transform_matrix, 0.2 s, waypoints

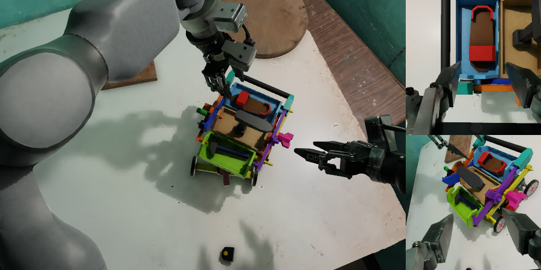R 406 -44 257, 38 67 -64, 44 -74 -51, 60. L 559 91 181, -16 -39 -91, -92 40 -1, 53. Camera 183 140 922, 33 2 -94, 6 -100 0
right matrix: 0.814 0.440 0.378 0.406 0.089 -0.739 0.668 -0.044 0.574 -0.510 -0.641 0.257; gripper: 0.060
left matrix: -0.363 -0.918 -0.160 0.559 -0.831 0.396 -0.389 0.091 0.421 -0.008 -0.907 0.181; gripper: 0.053

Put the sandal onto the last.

right matrix: 0.815 0.435 0.383 0.405 0.084 -0.743 0.664 -0.044 0.574 -0.509 -0.642 0.257
left matrix: -0.378 -0.913 -0.151 0.557 -0.822 0.406 -0.400 0.086 0.426 -0.028 -0.904 0.168; gripper: 0.051
